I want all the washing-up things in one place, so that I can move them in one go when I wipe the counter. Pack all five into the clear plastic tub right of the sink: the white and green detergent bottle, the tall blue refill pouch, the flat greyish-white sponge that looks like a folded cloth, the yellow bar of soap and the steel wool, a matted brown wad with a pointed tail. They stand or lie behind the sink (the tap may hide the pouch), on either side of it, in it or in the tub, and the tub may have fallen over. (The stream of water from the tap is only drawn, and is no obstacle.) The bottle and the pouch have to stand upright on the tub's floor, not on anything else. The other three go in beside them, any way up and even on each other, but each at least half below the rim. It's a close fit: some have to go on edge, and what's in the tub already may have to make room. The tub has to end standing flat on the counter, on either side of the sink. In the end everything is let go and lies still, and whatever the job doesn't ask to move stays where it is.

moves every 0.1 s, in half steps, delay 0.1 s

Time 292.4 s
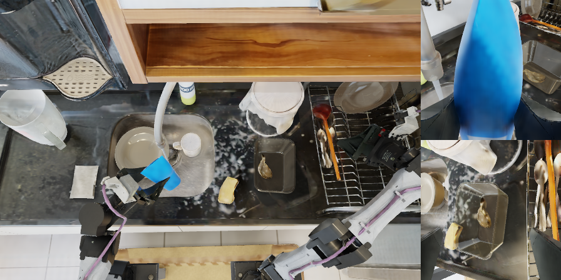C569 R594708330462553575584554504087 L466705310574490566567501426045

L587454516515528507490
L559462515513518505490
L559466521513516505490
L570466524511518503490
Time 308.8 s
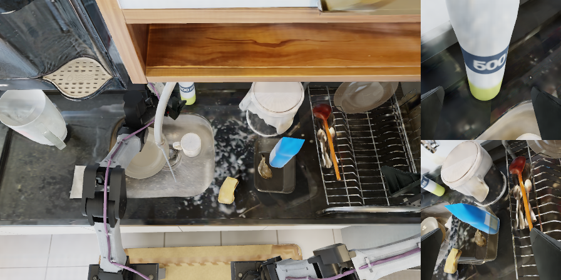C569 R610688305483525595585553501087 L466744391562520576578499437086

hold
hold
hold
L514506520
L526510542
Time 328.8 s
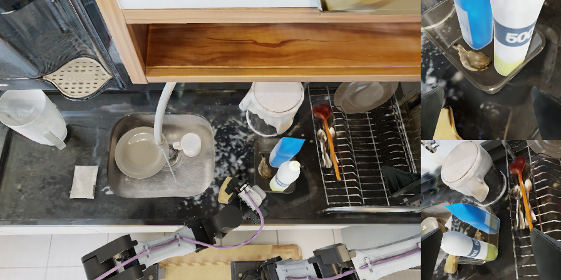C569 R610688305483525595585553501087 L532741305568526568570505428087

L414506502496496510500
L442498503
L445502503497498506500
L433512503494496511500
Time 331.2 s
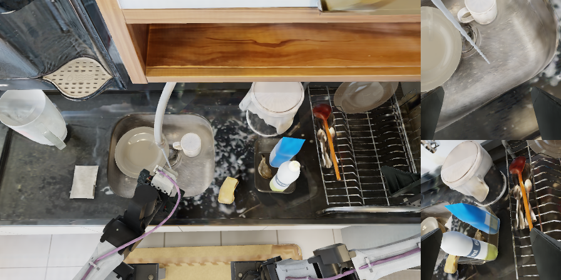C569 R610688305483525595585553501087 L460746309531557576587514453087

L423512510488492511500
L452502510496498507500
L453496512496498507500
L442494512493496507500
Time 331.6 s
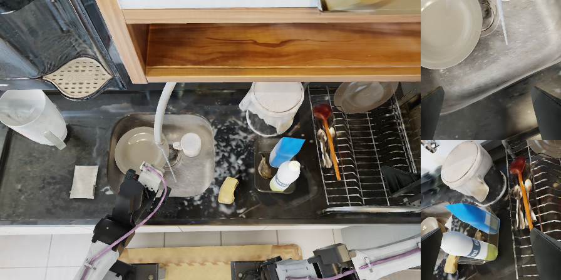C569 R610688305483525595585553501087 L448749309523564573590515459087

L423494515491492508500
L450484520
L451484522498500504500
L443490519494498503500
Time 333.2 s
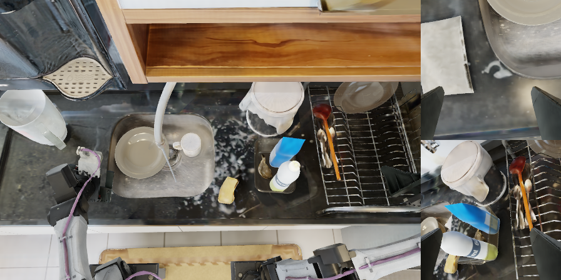C569 R610688305483525595585553501087 L403753312502578563598511484087

L424512531495492491500
L443510524496496493500
L456510526497498494500
L461510529497496494500
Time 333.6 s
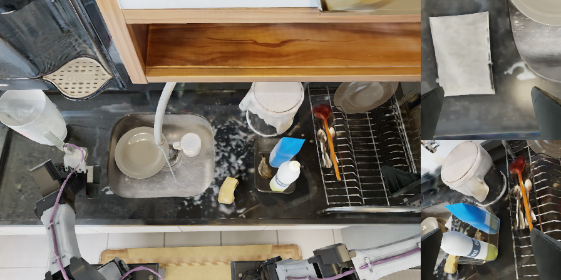C569 R610688305483525595585553501087 L393755314501580560599506491087

L461514529496496493500
L464512526496496493500
L468510522497496494500
L474508519500496494500
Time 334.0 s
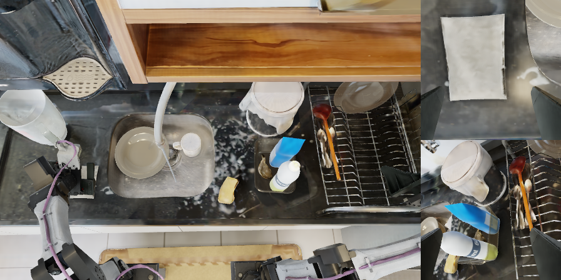C569 R610688305483525595585553501087 L388757316500582557600504494087

L477508519500496494500
L478508521500496494500
L477506522500496494500
L476506521500496494500
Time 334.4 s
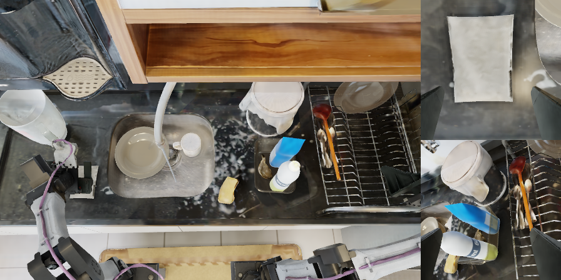C569 R610688305483525595585553501087 L386759316500583556600502496087

L480504519
L487504518
L490502515
L491502514
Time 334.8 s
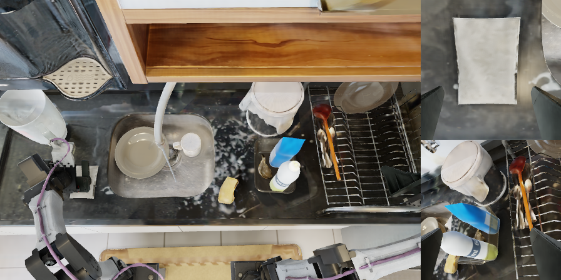C569 R610688305483525595585553501087 L384759317500583555600502497087

L491502514
L493500515
L494502511
L497500508
L497500506
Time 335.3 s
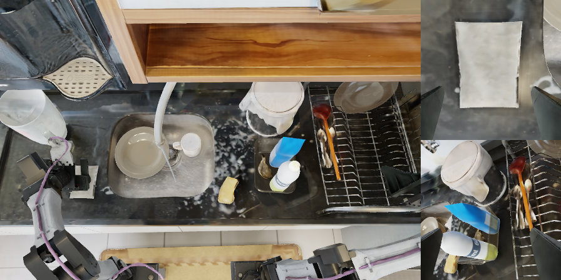C569 R610688305483525595585553501087 L383760318501583555600500498087

L498498504
hold
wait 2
L501522516
L501544530
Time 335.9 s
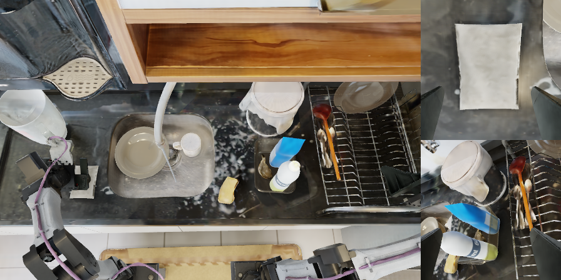C569 R610688305483525595585553501087 L383760319502583556600500498087

L508564531
L518568524492500497500
L521560513492500497500
L517552503490498498500
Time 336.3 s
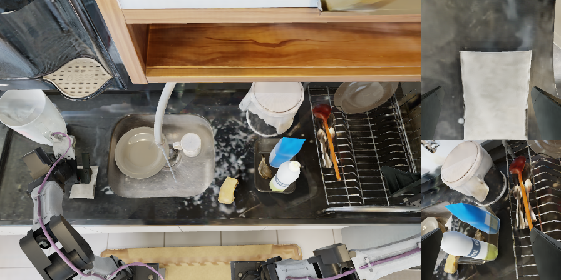C569 R610688305483525595585553501087 L382766327501581559600500497087

L514548497492498500500
L513540490489498500500
L516540488489500500500
L516540488489500500500
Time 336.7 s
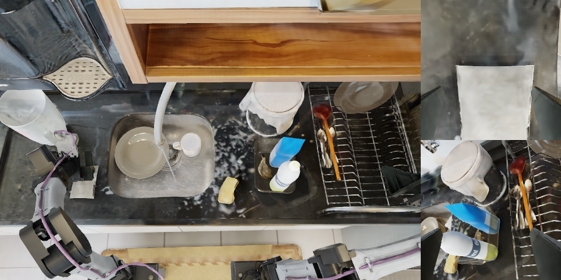C569 R610688305483525595585553501087 L382770330501581559600500498087

L514534486492500500500
L514536483492500500500
L515538481492500500500
L517542478489500500500
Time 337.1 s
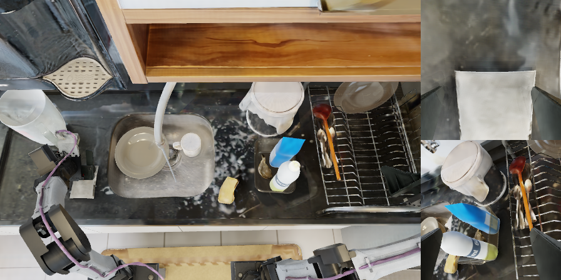C569 R610688305483525595585553501087 L382772331501580559600501498087

L518544475487500498500
L518544475489500500500
L518540475489500500500
L518536475489500500500
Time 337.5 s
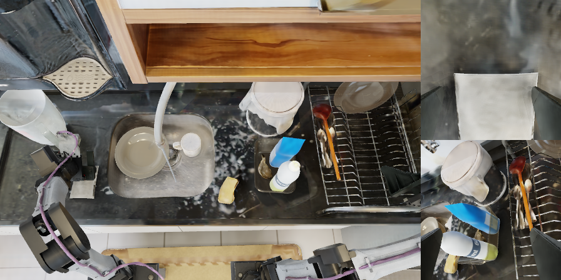C569 R610688305483525595585553501087 L382774331501580560600501498087

L518534475487500498460
L518534475487500498460
L516534473487500498460
L519536471486500497460
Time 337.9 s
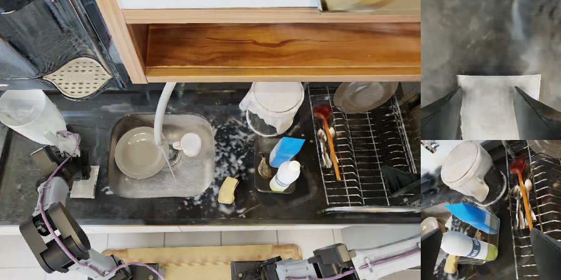C569 R610688305483525595585553501087 L381774332500580560600501499050

L520534472486502497460
L523534472487502495475
L518530475489502497500
L518530475489500497500
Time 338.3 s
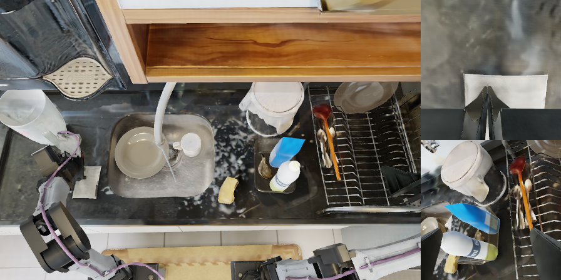C569 R610688305483525595585553501087 L381774332499580560600502499000

L516526476489500497500
L516526476490500496500
L516526476490500496500
L516526476490500496500
L516526476490500496500
L516526476490500496500
L516526476490500496500
L516526476490500496500
L516526476490500496500
L516526476490500496500
L510492482490502496500
L505458487490504496500
L517442486492504497500
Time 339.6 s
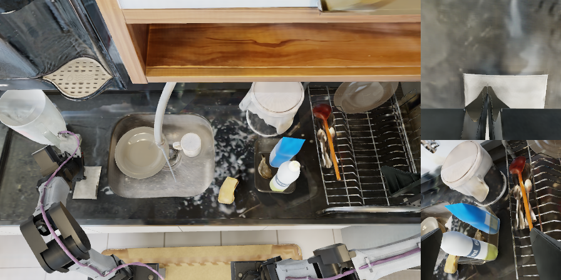C569 R610688305483525595585553501087 L382774330501582557600500499000

L523428500
L512432513510502507500
L500440523514500509500
L487448521514498509540
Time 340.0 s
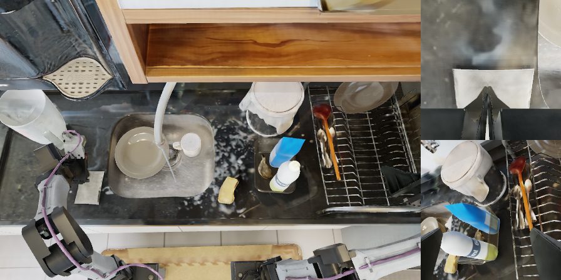C569 R610688305483525595585553501087 L388771326506586550600496496000

L484452521514498509540
L485450522514498509540
L485450522514498509540
L485456519511498509540
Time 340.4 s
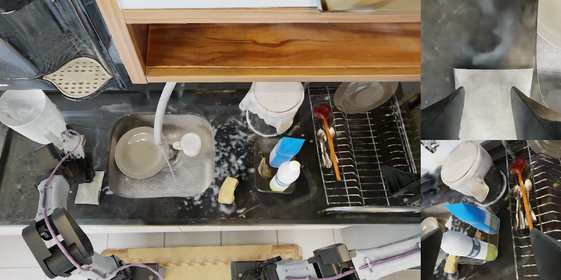C569 R610688305483525595585553501087 L388770326505586551600497496055

L488468517508500506523
L494484508504500504506
L500496503
hold
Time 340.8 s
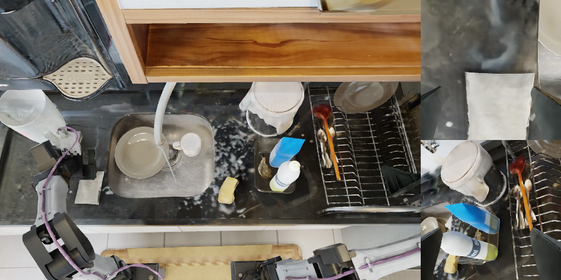C569 R610688305483525595585553501087 L386765329502583555600500497086

hold
L500510503
L500516506
L500522506
L503530503
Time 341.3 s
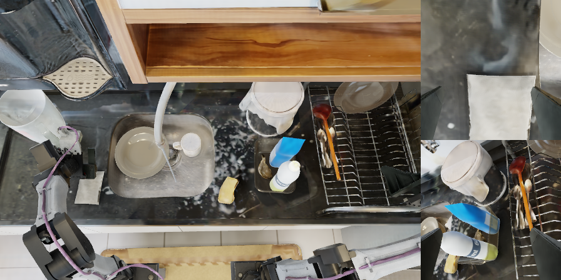C569 R610688305483525595585553501087 L385765330501583556600501497086

L506534497
L507542493493500496500
L507550487492500494500
L509554486492500494500
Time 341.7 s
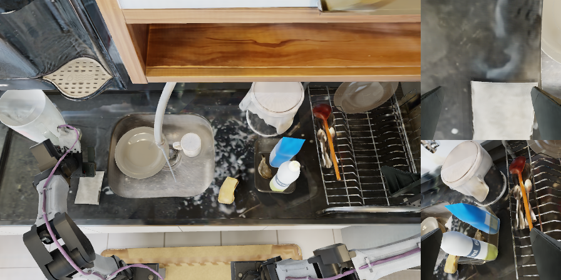C569 R610688305483525595585553501087 L385764331500581559600503497086

L510556482490500493500
L512554480487500493500
L512550480487500493500
L510548482489500491500
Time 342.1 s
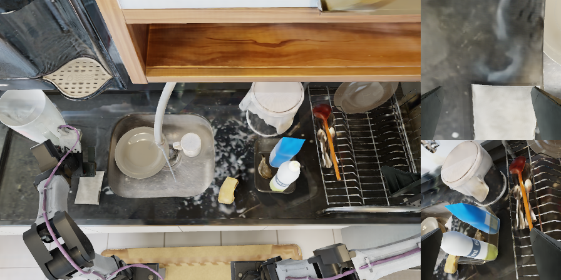C569 R610688305483525595585553501087 L385765332499581559600503497086

L510546482490500493500
L510544482490500493500
L509538483490500493500
L506520492496500496500
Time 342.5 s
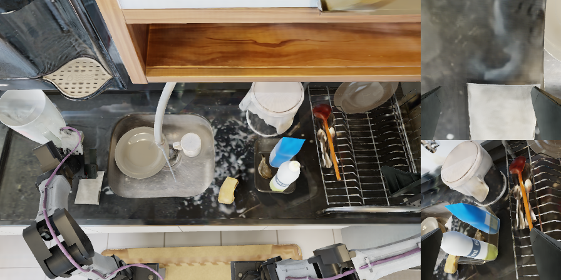C569 R610688305483525595585553501087 L385769331501582557600501497086

L503508494
hold
hold
L500496503
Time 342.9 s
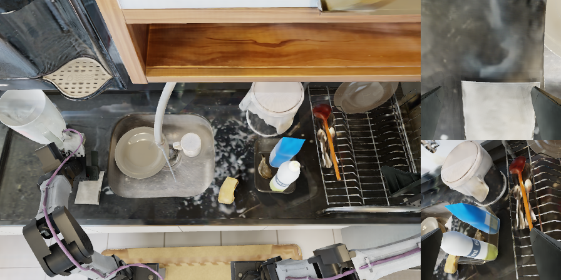C569 R610688305483525595585553501087 L386771329502584555600500497086

L500496503
L500496503
L500496503
hold
hold
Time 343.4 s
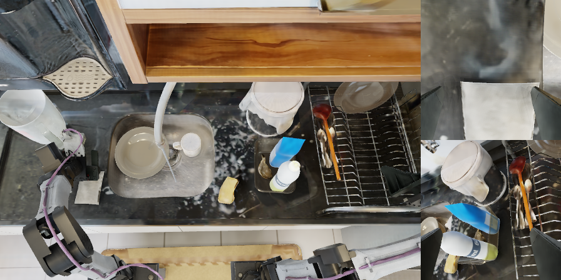C569 R610688305483525595585553501087 L386771330502583555600500496086

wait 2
L504498493
L509496486
L510496479
L510490479501502501500
